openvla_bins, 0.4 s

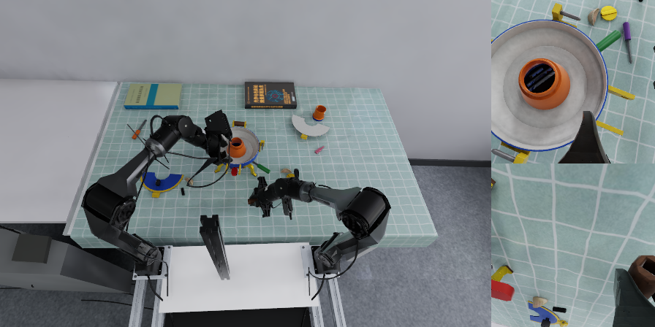R 31 140 969, -48 34 81, 11 94 -33, 19. L -66 -39 877, 52 29 81, 28 83 -48, 58. Camera 968, 2 -52 -85

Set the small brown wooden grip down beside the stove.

100 139 130 104 127 139 0 128 128 128 128 128 128 148
